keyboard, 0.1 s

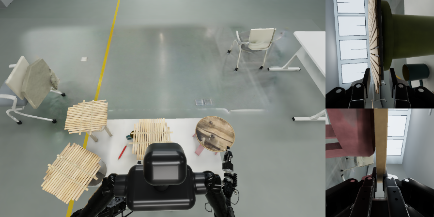R 508 1177 375, 22 -1 98, -1 -100 0, 11. L -147 1166 260, 31 16 94, -5 99 -15, 31. Camera 1431, 1 85 52, 100 -2 0

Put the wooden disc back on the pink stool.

R> r1 z21
